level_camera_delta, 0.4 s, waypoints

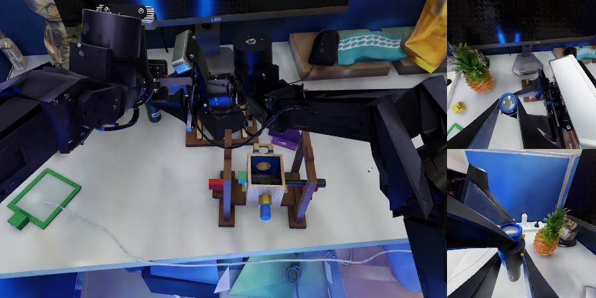R -123 425 442, -100 8 2, 2 0 100, 31. L -128 378 435, 2 56 83, 100 0 -3, 27. Camera 607, 0 80 61, 100 0 0

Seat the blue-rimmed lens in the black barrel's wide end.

R500500500500500500469 L499501501501499501473
